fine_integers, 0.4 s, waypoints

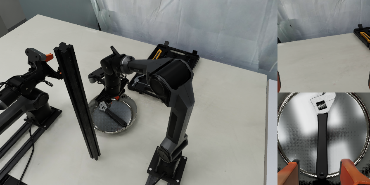R 121 2 123, 4 11 -99, 94 -34 0, 44. L 164 276 209, 97 -15 -18, -16 -98 -7, 100. Camera -360 -310 797, 62 25 -74, 39 -92 2
12103,205,12289,-25175,-17583,-1439,4418,16410,27637,20910,23638,-2613,19752,9980

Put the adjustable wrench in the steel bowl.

12013,-15,12358,-25192,-17607,-1388,4448,16411,27633,20911,23636,-2614,19751,9980
